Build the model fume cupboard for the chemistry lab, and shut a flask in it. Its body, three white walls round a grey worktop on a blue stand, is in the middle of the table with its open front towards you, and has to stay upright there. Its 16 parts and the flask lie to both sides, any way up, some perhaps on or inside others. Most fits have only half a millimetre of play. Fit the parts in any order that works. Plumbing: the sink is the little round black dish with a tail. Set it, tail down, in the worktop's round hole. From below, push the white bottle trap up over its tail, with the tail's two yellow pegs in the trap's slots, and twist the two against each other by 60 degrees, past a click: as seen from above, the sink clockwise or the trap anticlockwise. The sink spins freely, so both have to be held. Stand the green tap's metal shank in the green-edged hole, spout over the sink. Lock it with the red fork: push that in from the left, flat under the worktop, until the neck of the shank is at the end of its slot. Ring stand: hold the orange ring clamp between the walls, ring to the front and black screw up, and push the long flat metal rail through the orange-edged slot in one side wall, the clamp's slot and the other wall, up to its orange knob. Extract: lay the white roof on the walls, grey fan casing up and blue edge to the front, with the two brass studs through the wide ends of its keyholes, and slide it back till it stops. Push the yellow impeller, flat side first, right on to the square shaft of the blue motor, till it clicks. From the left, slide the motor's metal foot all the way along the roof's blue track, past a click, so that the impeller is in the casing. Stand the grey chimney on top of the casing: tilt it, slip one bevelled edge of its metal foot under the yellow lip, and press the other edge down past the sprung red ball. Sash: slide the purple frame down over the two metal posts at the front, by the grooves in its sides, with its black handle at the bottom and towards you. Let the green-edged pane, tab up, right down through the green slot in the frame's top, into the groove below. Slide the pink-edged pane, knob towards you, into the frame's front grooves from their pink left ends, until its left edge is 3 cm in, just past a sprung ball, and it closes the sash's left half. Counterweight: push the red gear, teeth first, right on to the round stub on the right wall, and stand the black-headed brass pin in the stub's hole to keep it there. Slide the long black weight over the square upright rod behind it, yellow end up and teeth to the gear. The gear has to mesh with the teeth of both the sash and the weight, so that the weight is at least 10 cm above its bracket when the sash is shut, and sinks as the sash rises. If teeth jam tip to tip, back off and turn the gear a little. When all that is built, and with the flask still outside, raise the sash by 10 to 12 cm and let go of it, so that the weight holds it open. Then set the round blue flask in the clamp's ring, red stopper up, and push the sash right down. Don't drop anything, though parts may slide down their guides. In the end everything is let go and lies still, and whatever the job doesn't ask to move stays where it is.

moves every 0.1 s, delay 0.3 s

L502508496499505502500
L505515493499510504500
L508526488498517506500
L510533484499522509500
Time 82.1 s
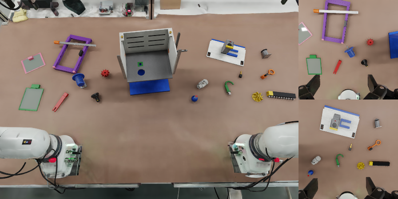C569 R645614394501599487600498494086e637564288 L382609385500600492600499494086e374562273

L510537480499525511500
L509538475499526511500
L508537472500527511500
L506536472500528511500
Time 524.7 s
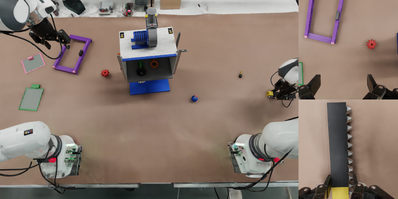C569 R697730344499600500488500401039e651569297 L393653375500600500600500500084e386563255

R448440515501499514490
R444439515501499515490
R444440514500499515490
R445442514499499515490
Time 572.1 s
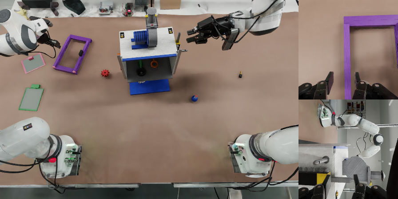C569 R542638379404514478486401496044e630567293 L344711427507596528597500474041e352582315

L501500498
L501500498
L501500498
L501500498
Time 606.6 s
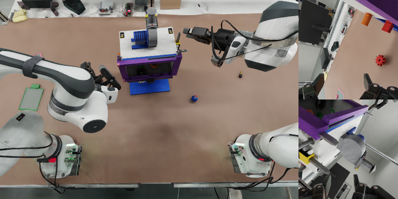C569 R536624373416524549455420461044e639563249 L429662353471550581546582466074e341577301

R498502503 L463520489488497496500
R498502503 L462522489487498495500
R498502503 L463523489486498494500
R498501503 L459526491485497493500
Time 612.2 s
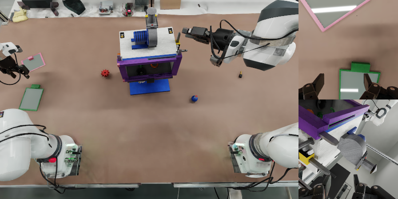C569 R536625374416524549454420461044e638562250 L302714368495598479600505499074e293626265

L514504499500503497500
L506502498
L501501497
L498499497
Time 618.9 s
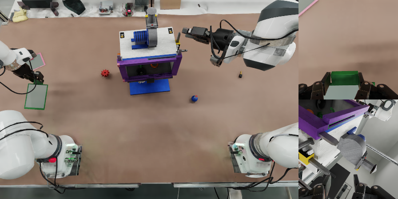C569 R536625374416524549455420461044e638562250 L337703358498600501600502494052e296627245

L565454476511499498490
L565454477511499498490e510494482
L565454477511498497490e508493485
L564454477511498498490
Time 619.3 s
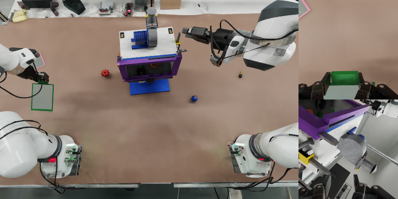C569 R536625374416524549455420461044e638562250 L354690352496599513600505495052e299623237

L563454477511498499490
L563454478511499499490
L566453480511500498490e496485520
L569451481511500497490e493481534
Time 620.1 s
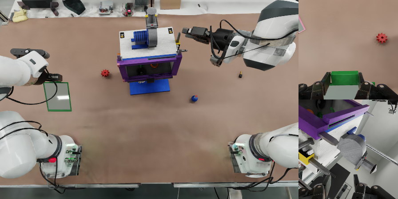C569 R536625374416524549455420461044e638562250 L387664341494592539600506501052e301619236

L570448479507499501490
L555460484502500502490
L557459484503499503490e532433582
L558458484504498504490e544431587
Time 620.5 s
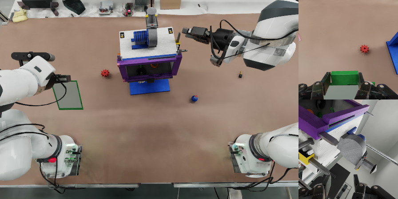C569 R536625374416524549455420461044e638562250 L404651336498584554600501502052e299614249

L565451482507498504490
L555458486506499504490
L558456486508499504490e563437558
L559453487509497505490e572436542
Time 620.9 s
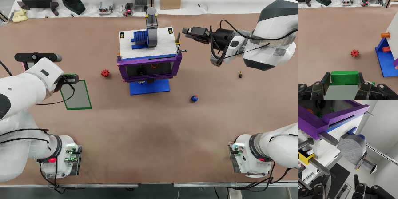C569 R536625374416524549455420461044e638562250 L419640331499580560600500502052e304601271

L565447485511497504490
L572444482512497504490
L557457485509497504490e576447516
L558456484510496505490e580449508
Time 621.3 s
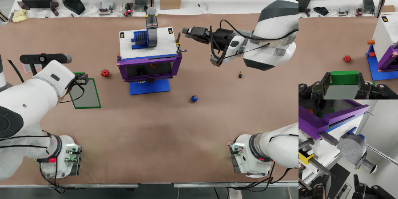C569 R536625374416524549455420461044e638562250 L431631328499575566600500502052e315590285

L561455482511496504490
L567449480512496503490
L572445479513496503490e592458484
L556458483510496504490e577469490
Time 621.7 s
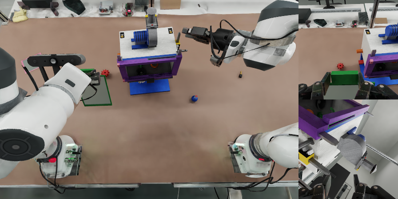C569 R536625374416524549455420461044e638562250 L447618323497567575600500503052e333577290

L558459480511496504490
L562460486511496503490
L569455492513496502490
L567460503513495502490e577484470
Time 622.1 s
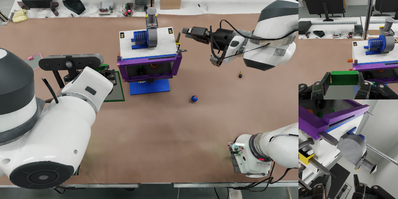C569 R536625374416524549455420461044e638562250 L462606320496558581600501504052e350568288

L564469511512495503490e573488473
L559477516511496503490
L542481510508497503490
L538483514507498502490
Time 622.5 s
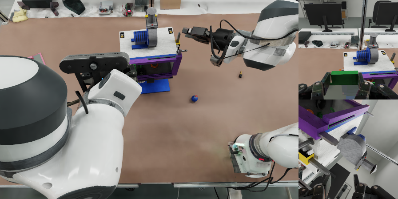C569 R536625374416524549455420461044e638562250 L478596322495548588600499506052e365564283

L538485519507499502490
L541486526507499502490
L534488521506499503490
L535488523507498503490
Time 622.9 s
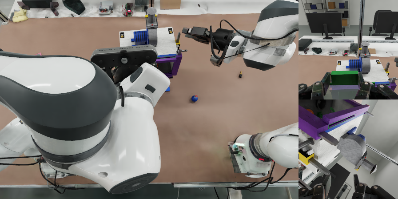C569 R536625374416524549455420461044e638562250 L487595328493542591600499508052e376563279

L537487525508498503490
L542487529509498502490
L536487523508498503490
L537487524509498503490
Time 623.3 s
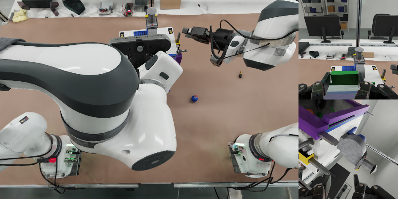C569 R536625374416524549455420461044e638562250 L493595336493539592600499508052e381563277

L539486525510498503490
L541485527510498502490
L536485522509498502490
L533489518508498502490
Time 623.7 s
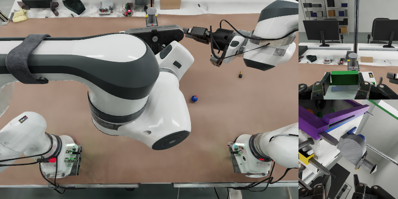C569 R536625374416524549455420461044e638562250 L501595346492534594600499509052e389563272

L531492513507499502490
L529495510506499502490
L526495507505499501490
L522497503504499501490
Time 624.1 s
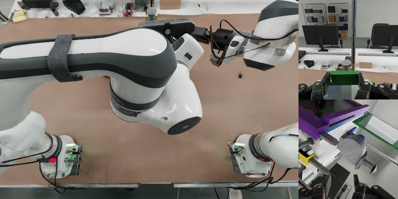C569 R536625374416524549455420461044e638562250 L506595353491529595600499510052e395565269

L519498499503499500490
L517499496503499500490
L516500496
L515502496
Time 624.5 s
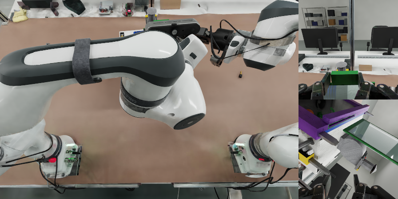C569 R536625374416524549455420461044e638562250 L510598357491526596600501509052e400566267

L514503496
L513502496
L513501496
L512499495
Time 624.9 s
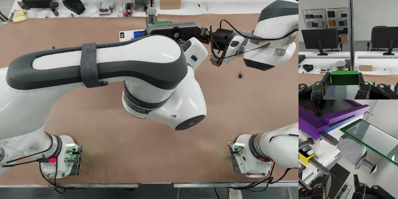C569 R536625374416524549455420461044e638562250 L510599357490525596600502509052e401566266

L512498495
L512498495
L512498495
L511497496
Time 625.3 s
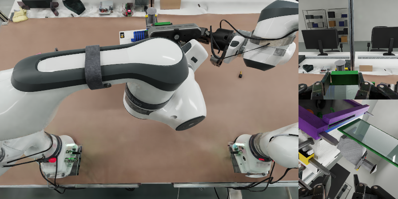C569 R536625374416524549455420461044e638562250 L511600357490524597600502510052e402567266

L509496496
L507495497
L504496498
L501497499
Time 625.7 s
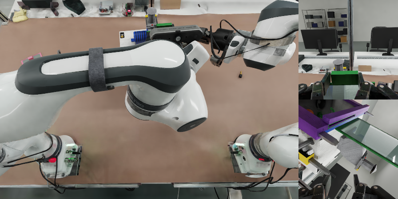C569 R536625374416524549455420461044e638562250 L512600356491524597600501509052e403567265

L498499500
L496500500
L496500500
L497501499
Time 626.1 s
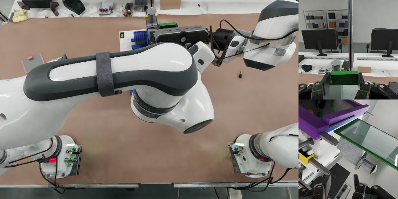C569 R536625374416524549455420461044e638562250 L515599356490523597599500510052e406568263

L497501499
L497501499
L497501499
L497501499
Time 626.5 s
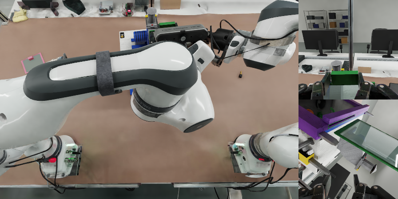C569 R536625374416524549455420461044e638562250 L514599356490523597599500511052e406568263

L497501499
L500502500498500503490
L503502501497500505490
L506502502497500507490
L509500504498500507490
L513499506498500507490
L515500508499499507490
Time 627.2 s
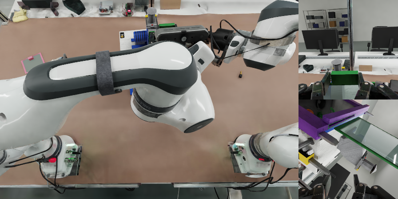C569 R536625374416524549455420461044e638562250 L514600355489525596599504510052e406568263

L515500508501499505490
L514500509502499503490
L513500508503499502490
L512500507503499501490
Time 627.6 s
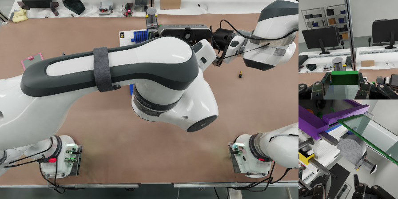C569 R536625374416524549455420461044e638562250 L514600355488528595599511509052e407569263

L511499507
L511499507
L510500506
L507500504
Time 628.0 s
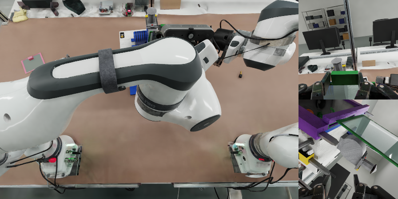C569 R536625374416524549455420461044e638562250 L515600355487528595599513510052e409570262

L504500501
L502500499
hold
L498499499
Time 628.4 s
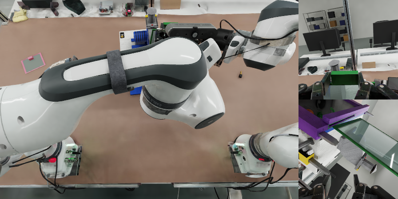C569 R536625374416524549455420461044e638562250 L518601357486525596599513511052e412571261

L496499500
L496499500
L496500500
L496500500
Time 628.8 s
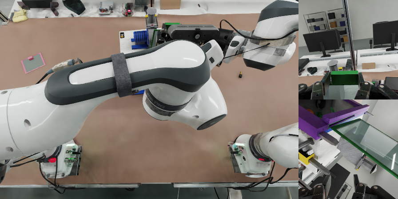C569 R536625374416524549455420461044e638562250 L519600357486525596599513511052e413572261

L497500499
L497500499
L497500499
L497501499
L497501499
L498502499
L498503498
L499503498
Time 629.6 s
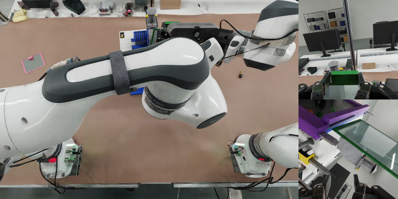C569 R536625374416524549455420461044e638562250 L518600357486525596599512511052e413572261

L499502498
hold
hold
L500500499
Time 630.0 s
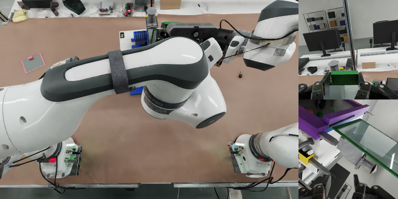C569 R536625374416524549455420461044e638562250 L518600357486526596599513511052e412571261

L500501499
hold
hold
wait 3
L500500500
